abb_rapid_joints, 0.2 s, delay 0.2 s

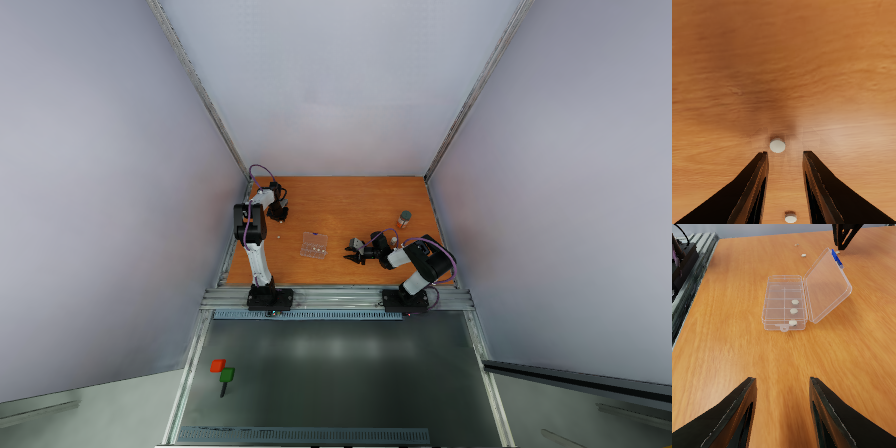R joints 32 92 16 41 -43 -25, 202 -45 60, 15 90 -42, 98 -17 -2, 36. L joints 1 123 90 -55 -1 8, 412 313 30, 3 2 -100, -12 -99 -2, 25. Camera -162 6 967, 50 0 -86, 0 -100 0
T_ROB_R: MoveAbsJ [32.1,92.1,16.1,41.0,-42.8,-24.8], vmax, fine, tool0;
T_ROB_R: g_MoveTo 35.8;
T_ROB_L: MoveAbsJ [1.3,123.2,90.4,-55.0,-0.5,8.0], vmax, fine, tool0;
T_ROB_L: g_MoveTo 24.6;

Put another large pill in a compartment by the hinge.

T_ROB_R: g_MoveTo 35.9;
T_ROB_L: MoveAbsJ [2.2,124.0,90.1,-54.2,0.0,9.6], vmax, fine, tool0;
T_ROB_L: g_MoveTo 25.5;
